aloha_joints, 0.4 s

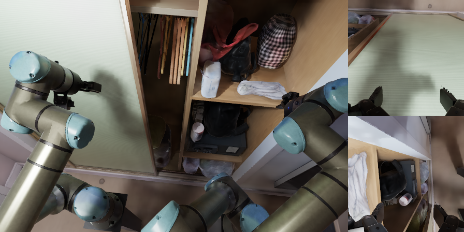R joints 44 -130 109 -84 -75 -129, 321 -342 924, 35 0 -94, -93 9 -35, 79. L joints 73 -128 113 -103 -83 -15, 365 366 931, 48 0 -88, -2 100 0, 88. Camera -97 2 1578, 51 3 -86, 10 -99 2
[1.281, -2.230, 1.974, -1.801, -1.440, -0.265, 1.00, 0.768, -2.274, 1.908, -1.466, -1.315, -2.245, 0.90]

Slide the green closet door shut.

[1.324, -2.220, 1.971, -1.804, -1.455, -0.225, 1.00, 0.758, -2.285, 1.911, -1.453, -1.313, -2.255, 0.90]
